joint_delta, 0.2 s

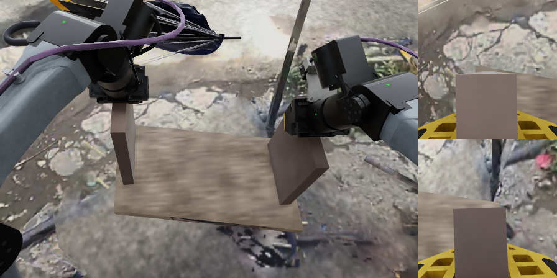R joints 20 93 82 -47 0 16, 385 -170 192, 50 18 -85, 12 -98 -14, 24. L joints -25 109 114 -72 -22 -25, 422 181 242, 49 18 -85, 12 -98 -15, 24. Camera 3 -1 704, 55 2 -83, 1 -100 -2

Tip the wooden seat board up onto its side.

R535390419611588529476 L481424448597461549476
